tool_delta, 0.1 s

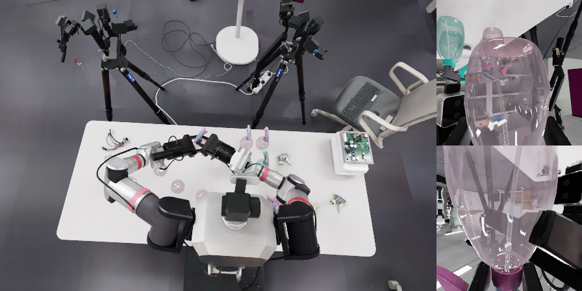R -93 1100 408, -81 24 53, -55 0 -84, 29. L -101 1151 408, 82 42 38, -42 0 91, 70. Camera 1386, 0 95 32, 100 0 0

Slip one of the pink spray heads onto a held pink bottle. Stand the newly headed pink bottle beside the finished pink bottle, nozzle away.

R505500500501500500471 L500500500500500500460
